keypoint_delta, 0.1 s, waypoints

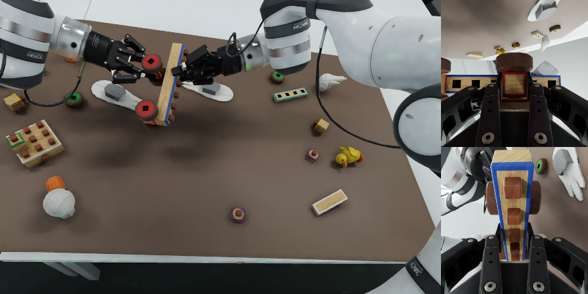R -21 543 547, -92 27 -28, 22 96 19, 32. L -86 556 566, 95 32 -3, 11 -23 97, 32. Camera 714, 14 84 53, 99 -16 0

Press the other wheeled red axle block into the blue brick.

R499499499508531507494470494 L504499499496508468502493529
